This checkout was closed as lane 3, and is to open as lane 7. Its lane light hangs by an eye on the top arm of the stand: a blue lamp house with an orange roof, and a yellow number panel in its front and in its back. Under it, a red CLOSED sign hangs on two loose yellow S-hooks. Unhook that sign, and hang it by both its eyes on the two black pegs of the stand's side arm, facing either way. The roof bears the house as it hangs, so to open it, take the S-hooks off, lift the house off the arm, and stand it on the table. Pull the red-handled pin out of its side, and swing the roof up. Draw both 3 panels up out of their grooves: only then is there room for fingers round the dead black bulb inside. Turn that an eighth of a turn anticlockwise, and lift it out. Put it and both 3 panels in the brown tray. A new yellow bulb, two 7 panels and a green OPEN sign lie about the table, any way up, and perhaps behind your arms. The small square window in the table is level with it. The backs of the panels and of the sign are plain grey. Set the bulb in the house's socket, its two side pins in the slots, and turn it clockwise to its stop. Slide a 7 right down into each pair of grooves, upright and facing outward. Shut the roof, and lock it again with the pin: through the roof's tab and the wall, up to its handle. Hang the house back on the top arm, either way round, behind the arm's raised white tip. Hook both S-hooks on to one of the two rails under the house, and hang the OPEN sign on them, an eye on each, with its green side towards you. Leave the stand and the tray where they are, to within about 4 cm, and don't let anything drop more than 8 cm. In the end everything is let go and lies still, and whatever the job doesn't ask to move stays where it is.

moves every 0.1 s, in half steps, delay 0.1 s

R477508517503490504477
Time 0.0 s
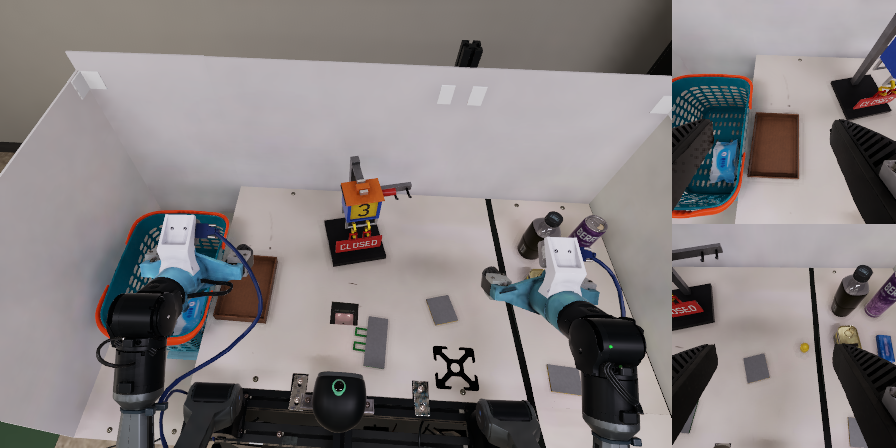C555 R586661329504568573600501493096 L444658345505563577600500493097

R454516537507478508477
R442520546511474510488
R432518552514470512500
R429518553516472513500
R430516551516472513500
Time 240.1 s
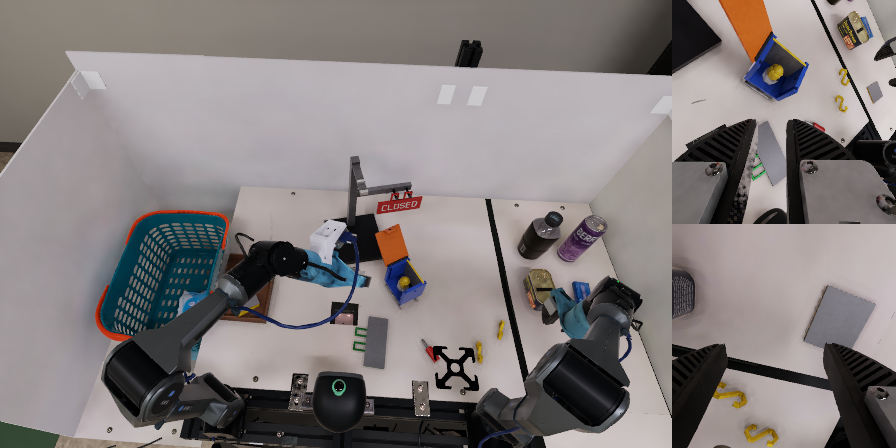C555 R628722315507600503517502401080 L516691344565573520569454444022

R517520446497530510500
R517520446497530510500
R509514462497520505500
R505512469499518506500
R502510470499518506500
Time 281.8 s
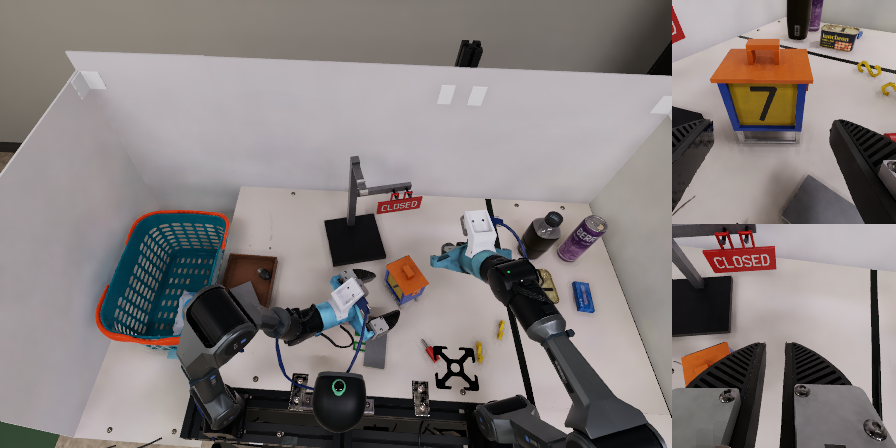C555 R569690361491572569599503510015 L532720346584532544546504411096

L498514512
L496512512
L498510512
L499510511
L499510511500502500500
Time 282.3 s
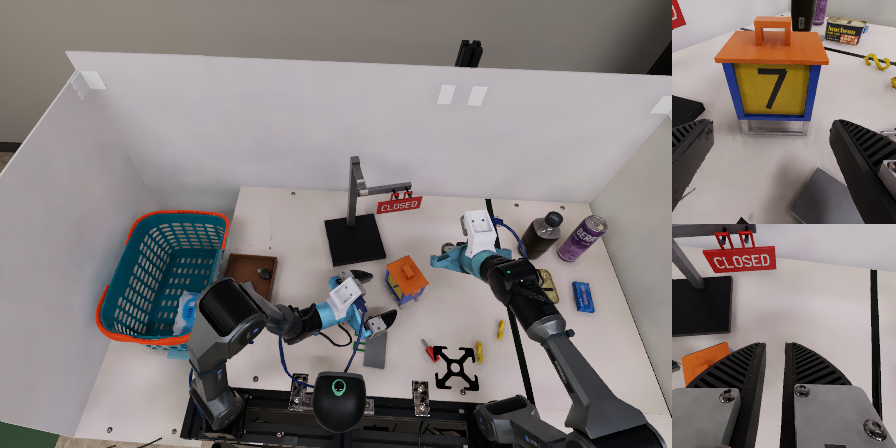C555 R569690361491572569599503510015 L531724348583533545547502412096

L500504509
L501498507
L503494506
L504492505
L504492505
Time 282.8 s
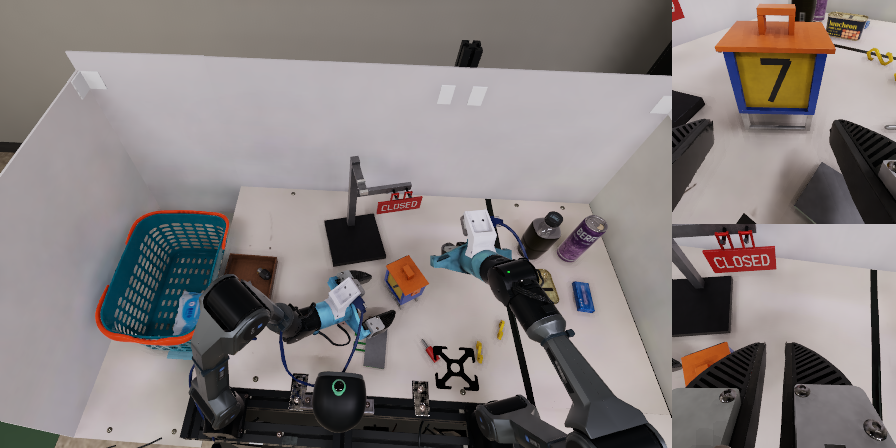C555 R569690361491572569599503510015 L530726349583534544546502411096

L503494504
L503496504
L501496503
hold
hold
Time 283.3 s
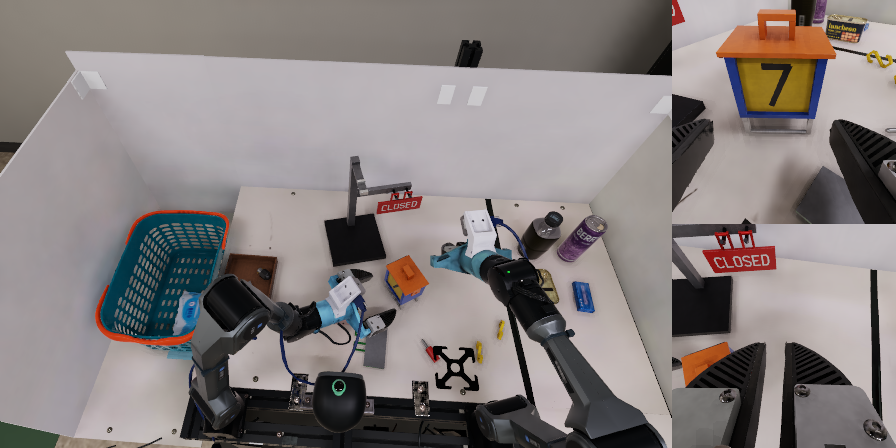C555 R569690361491572569599503510015 L531725349584533544546502411096

hold
hold
R489518478496494500519 L513502505503500495500
R478536457490488497519 L527502510506502492500
R470550441488484496511 L535502511508502489500
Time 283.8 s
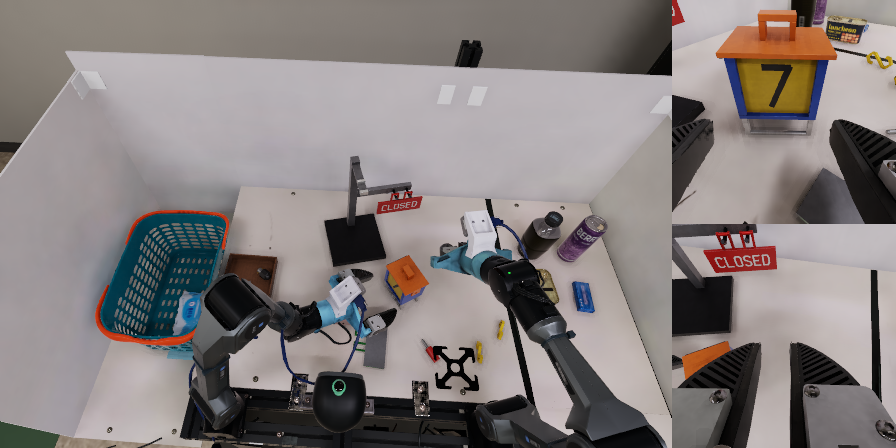C555 R568690360491572569599503511027 L532725350584532544545502411096

R467560433484482496500 L535502514509500491500
R471562431484482496500 L538504513505500494500
R473560431484482496500 L537506515
R476560429484482496500 L530506511
R479562428485482494500 L522506509
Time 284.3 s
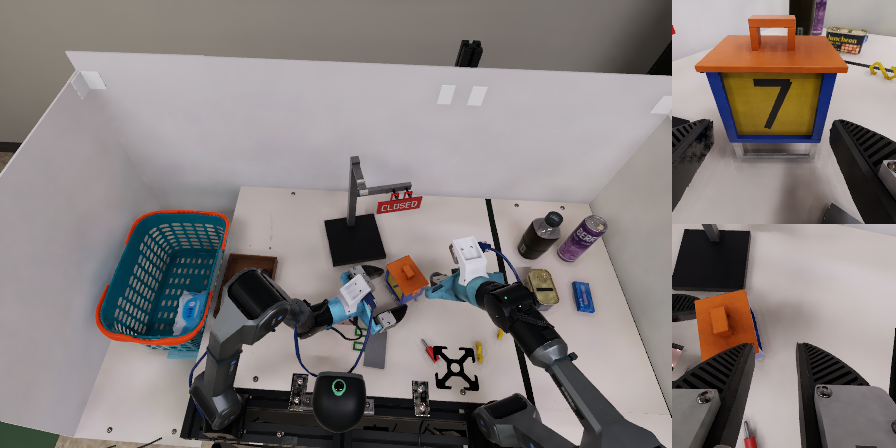C555 R563700347485578561598502522033 L539726353586526544545503411096

R481560429485482494500 L517510507
R485562429485482494500 L510510503
R489562426485482494500 L504510500
R491562427485482494500 L501508498
R493564427484482492500 L501508498501500503460
